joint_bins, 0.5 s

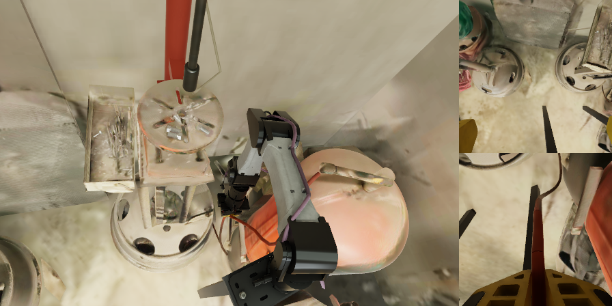R joints -24 197 96 -2 0 -4, 212 -322 -433, -20 10 -97, -33 -94 -2, 9. L joints 13 78 99 -83 5 10, 280 278 316, 47 2 -88, 2 -100 -1, 94. Camera 48 -12 567, 33 -36 -87, -42 -88 21

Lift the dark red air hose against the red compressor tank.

129 143 144 125 129 125 0 128 128 128 128 128 128 255
